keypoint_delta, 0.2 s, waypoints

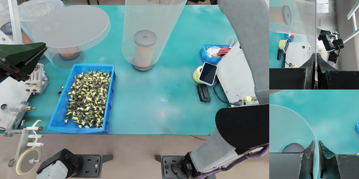R 181 168 475, 21 30 93, 95 15 -27, 7. L -233 180 221, 45 0 89, 0 -100 0, 2. Camera 558, -1 87 49, 100 1 0

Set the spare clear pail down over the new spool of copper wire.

R491536528512512493499506497 L500500500501504500501495500
